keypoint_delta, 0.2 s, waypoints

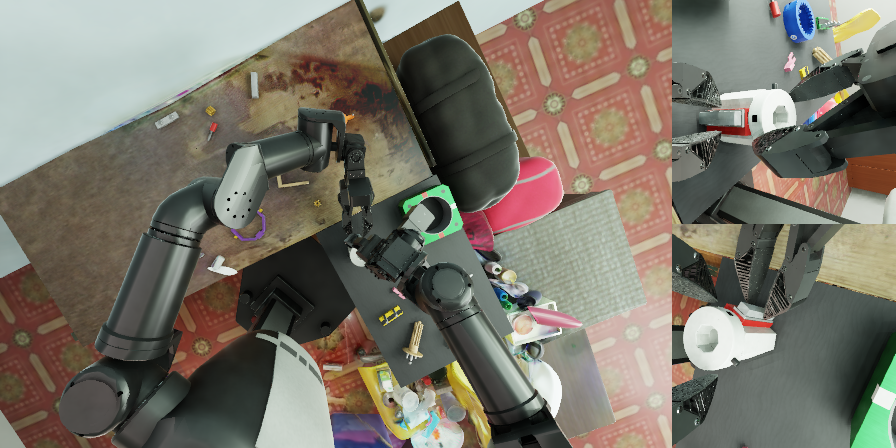R 68 735 -162, -18 96 -20, 73 -1 -68, 72. L 62 778 -111, 9 50 -86, -100 0 -10, 23. Camera 819, 0 99 -11, 100 0 0

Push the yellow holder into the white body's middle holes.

R504484504496501504502501498 L499492512505500502496500501
